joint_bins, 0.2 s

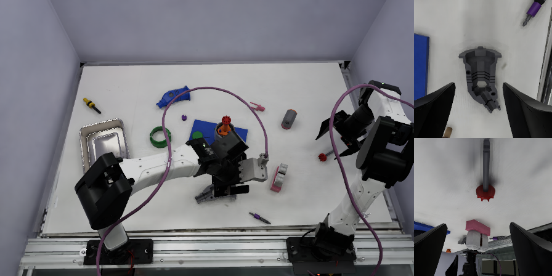R joints -22 115 91 -73 -10 36, 318 -380 80, -6 20 -98, -85 -52 -6, 86. L joints -59 98 71 -36 12 29, 183 -30 90, 3 -48 -87, -100 0 -3, 65. Camera -155 47 969, 50 -1 -87, -1 -100 1

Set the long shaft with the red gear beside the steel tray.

126 132 131 127 130 127 255 128 128 128 128 128 128 193
